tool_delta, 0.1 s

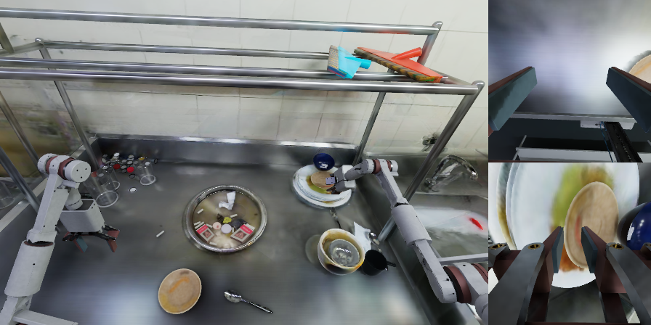R 397 678 780, -1 80 60, 0 -60 80, 22. L -415 625 414, 0 100 1, 100 0 4, 78. Base. Camera 760, 1 58 81, 100 -2 0

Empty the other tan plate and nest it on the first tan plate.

R500498501484500501501 L500500500500500500500
